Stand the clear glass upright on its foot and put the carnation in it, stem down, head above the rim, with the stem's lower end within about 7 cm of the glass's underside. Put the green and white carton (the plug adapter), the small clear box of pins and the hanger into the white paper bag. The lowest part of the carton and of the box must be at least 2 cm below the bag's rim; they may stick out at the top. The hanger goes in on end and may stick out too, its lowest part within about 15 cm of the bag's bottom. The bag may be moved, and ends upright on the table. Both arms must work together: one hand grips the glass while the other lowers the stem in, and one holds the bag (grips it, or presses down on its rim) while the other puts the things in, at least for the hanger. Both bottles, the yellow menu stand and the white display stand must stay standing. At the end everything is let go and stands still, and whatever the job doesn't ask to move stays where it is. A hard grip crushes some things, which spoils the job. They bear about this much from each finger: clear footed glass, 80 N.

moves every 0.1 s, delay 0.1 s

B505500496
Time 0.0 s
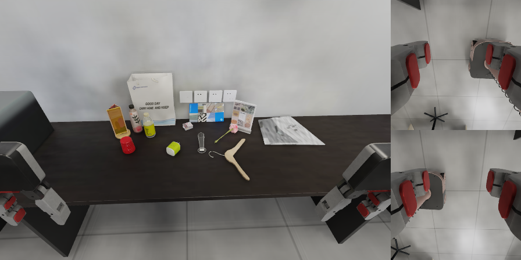C538 R603627322500600503600500502103e626575297 L389628316498600497600502500103e370574296 E500537

R499501499 B509500492
R499501499 B514500487
R498501498 B517500485
R498501498 B518499484
R499501499 B518499484
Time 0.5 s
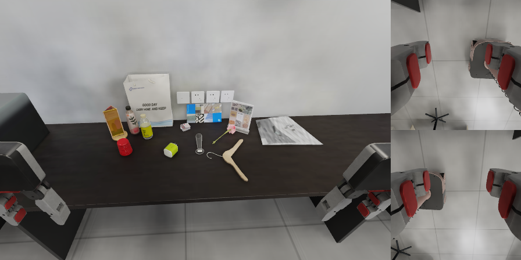C538 R605628318500600503600500500106e627575293 L391628317498600497600502498105e371574297 E500537

B518499484
B518499484
B518499484
B518499483
B518499483
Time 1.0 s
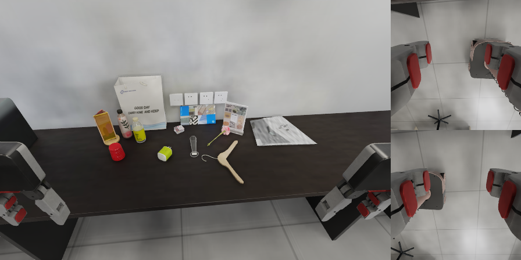C538 R608628318500600503600500501106e630575293 L394629316498600497600502498106e374575296 E500537

B518499483
B518498483
B518498483
B518498483
B518499484
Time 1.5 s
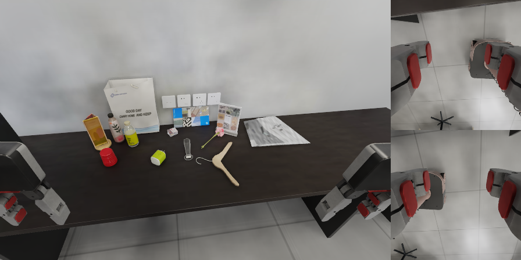C538 R609629320500600503600500502106e631576295 L395629316498600497600502499106e375575294 E500537

B518499484
B518500484
B518500484
B518500483
B518500483
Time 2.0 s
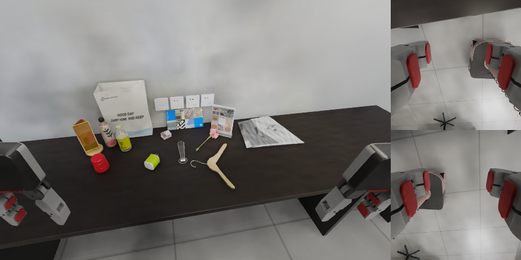C538 R610632316500600503600500499106e632579291 L396632319498600497600502496106e376579298 E500537

B518501483
B518501483
B518501484
B518501484
B518501484
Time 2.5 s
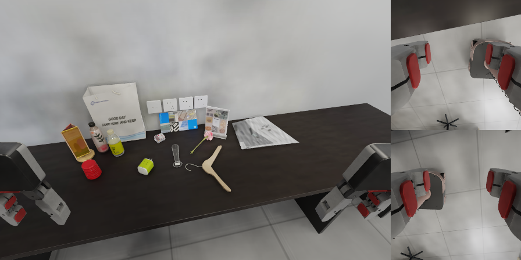C539 R605631320500600503600500502106e627578295 L391631316498600497600502499104e371577295 E500537

B518501483
B518501483
B518501483
B518501483
B518501484
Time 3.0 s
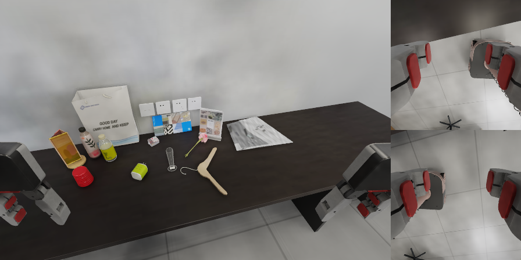C538 R608629318500600503600500501106e630577293 L394630315498600497600502498104e374576294 E500537

B519501484
B519501484
B519501483
B518502483
B518502483
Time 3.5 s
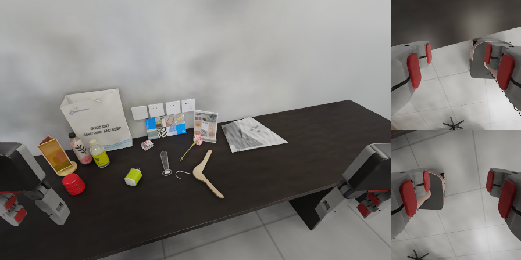C538 R608630322500600503600500501106e630577297 L394631319498600497600502499106e375577298 E500537

B518503483
B518503483
B518503483
B518503484
B517503484
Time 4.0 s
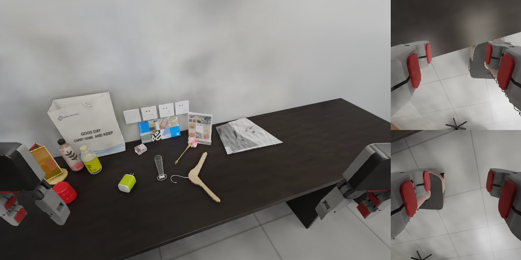C538 R606629317500600503600500500106e628576291 L392629317498600497600502497106e372575296 E500537

B517503484
B518503483
B518503483
B518504483
B518504483
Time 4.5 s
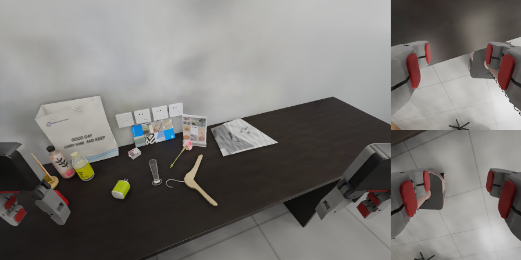C538 R605631318500600503600500501106e627578293 L390631315498600497600502499105e371578294 E500537

B518504484
B518503484
B518503484
B518503483
B518503483
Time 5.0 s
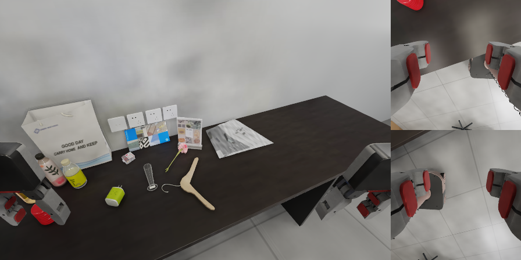C538 R605630317500600503600500499106e627577291 L391631318498600497600502497104e371577297 E500537

B517504483
B517505483
B517505483
B517506484
B517506484
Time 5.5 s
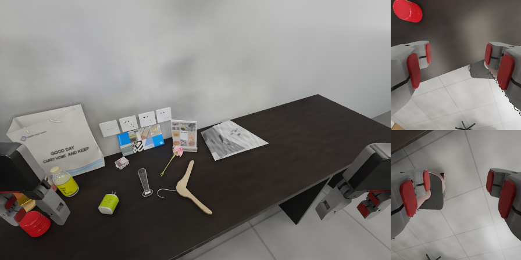C538 R606631318500600503600500501106e628578293 L392632316498600497600502499106e372578295 E500537

B517506483
B517506483
B517505483
B517505484
B518505484
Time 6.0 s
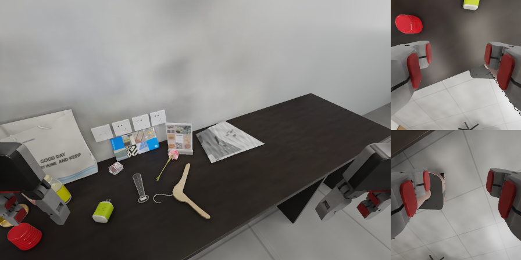C538 R604629319500600503600500500106e626576294 L390629318498600497600502498106e370576297 E500537

B518506484
B518506483
B517506483
B517506483
B517506483
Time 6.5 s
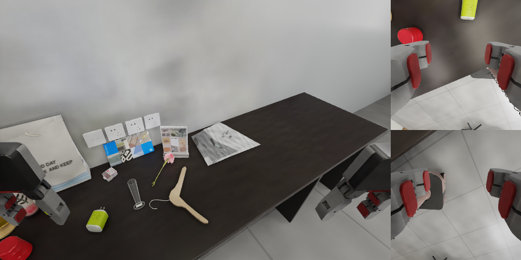C538 R605627316500600503600500500106e626574290 L391628315498600497600502498106e371574294 E500537

B517506483
B517506484
B517506484
B517506484
B517507484
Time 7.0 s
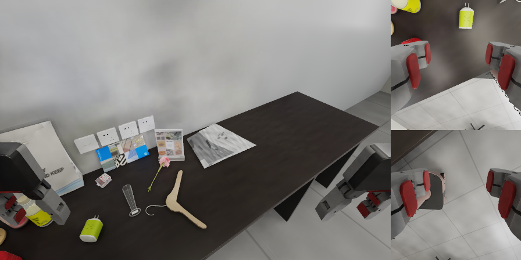C538 R606630319500600503600500501106e628577294 L392630316498600497600502499105e373577295 E500537

B517507483
B516508483
B516508483
B516508483
B516508484
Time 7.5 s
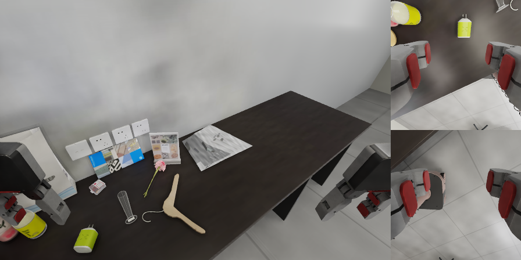C539 R604630314500600503600500500106e626577289 L390630315498600497600502497104e370576294 E500537

B516508484
B516508484
B516508483
B516508483
B517508483
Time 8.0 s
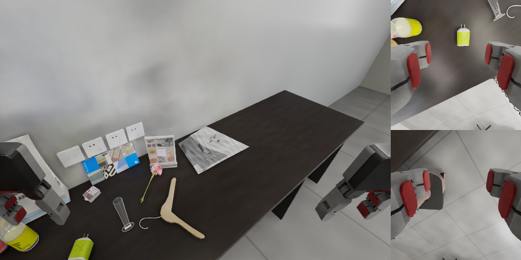C538 R607629318500600503600500501106e629576293 L392630316498600497600502498106e373576295 E500537

B517508483
B517508484
B516508484
B516508484
B516509488
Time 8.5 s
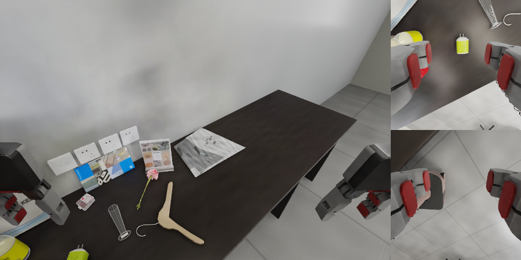C538 R607629320500600503600500500106e629576295 L393630319498600497600502498106e373576298 E500537

B516509492
B516510496
B515511498
B515511499
B515512499
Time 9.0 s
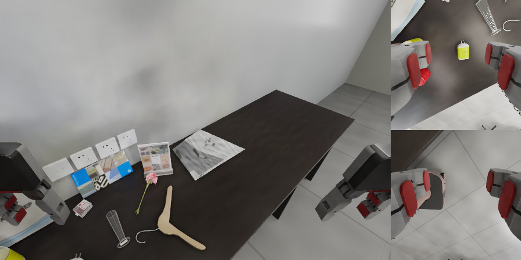C538 R604626321500600503600500501106e626574295 L390627318498600497600502499106e371573297 E500537

B515512499
B515512500
B515512500
B515512500
B514512500
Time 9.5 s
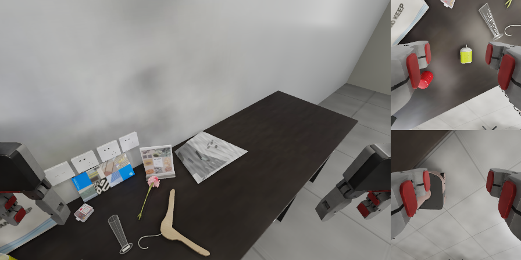C538 R606632321500600503600500501106e628579295 L392632318498600497600502498104e372578297 E500537

B514512500
B514512500
B514513500
B514513500
B514513500
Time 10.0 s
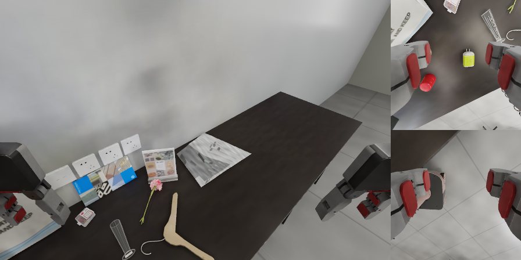C538 R604626314500600503600500502106e627574289 L390627309498600497600502500104e371573288 E500537

B510510500
B506507500
hold
hold
hold
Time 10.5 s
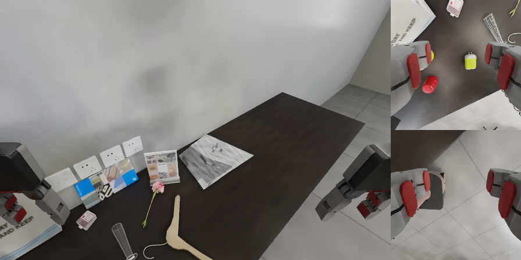C539 R602630318500600503600500502106e624577293 L388630314498600497600502499106e369576293 E500537

hold
hold
hold
hold
hold
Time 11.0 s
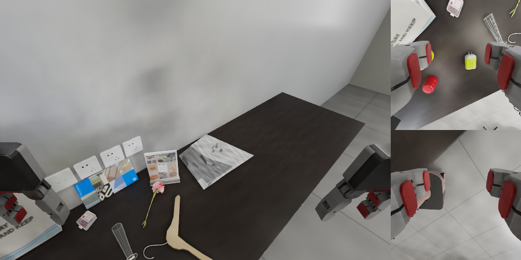C539 R602630318500600503600500502106e624577293 L388630314498600497600502499106e369576293 E500537

hold
hold
hold
hold
hold
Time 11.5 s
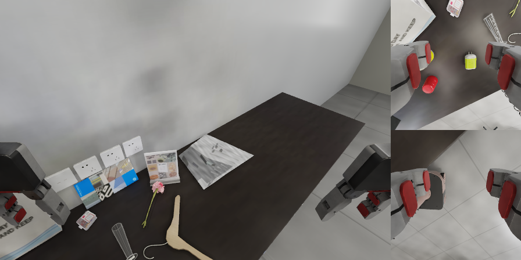C539 R602630318500600503600500502106e624577293 L388630314498600497600502499106e369576293 E500537

hold
hold
hold
hold
hold
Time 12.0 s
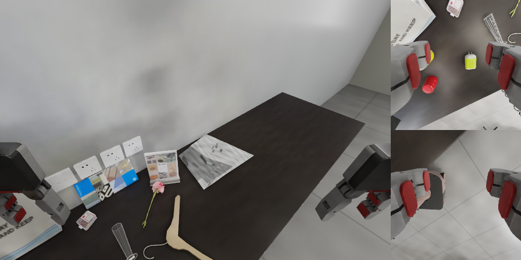C539 R602630318500600503600500502106e624577293 L388630314498600497600502499104e369576293 E500537

hold
hold
hold
hold
hold
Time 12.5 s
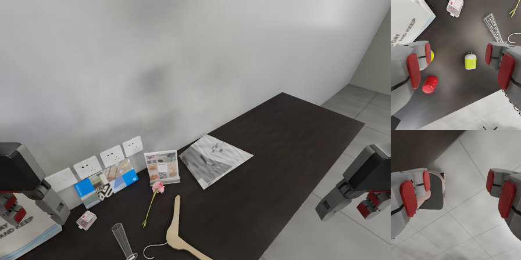C539 R602630318500600503600500502106e624577293 L388630314498600497600502499104e369576293 E500537

hold
hold
hold
hold
hold
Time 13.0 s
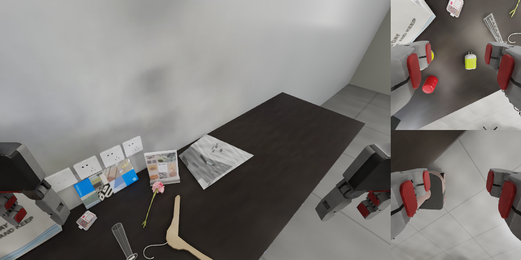C539 R602630318500600503600500502106e624577293 L388630314498600497600502499106e369576293 E500537

hold
hold
hold
hold
hold
hold
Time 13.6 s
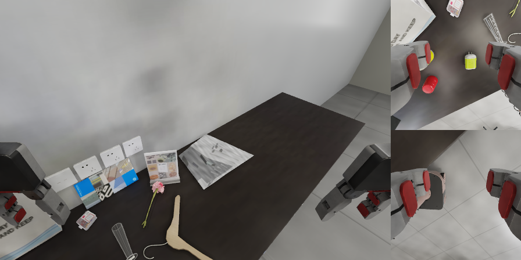C539 R602630318500600503600500502106e624577293 L388630314498600497600502499104e369576293 E500537

hold
hold
hold
hold
hold
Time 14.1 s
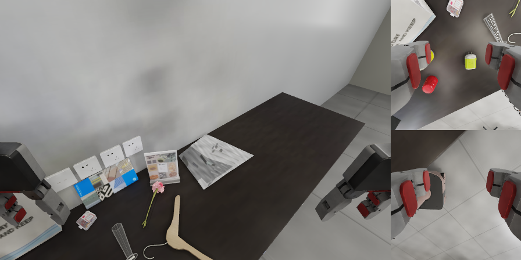C539 R602630318500600503600500502106e624577293 L388630314498600497600502499104e369576293 E500537

hold
hold
hold
hold
hold
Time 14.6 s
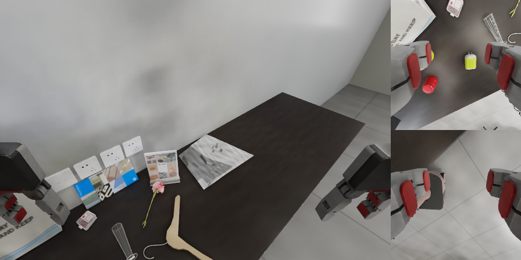C539 R602630318500600503600500502106e624577293 L388630314498600497600502499106e368576293 E500537

L502501501e500500500
L506506502499502498500e498501499
L511512503497504496500e497504498
L514519506496506496500e496505497
L515525510497507495500e494506496
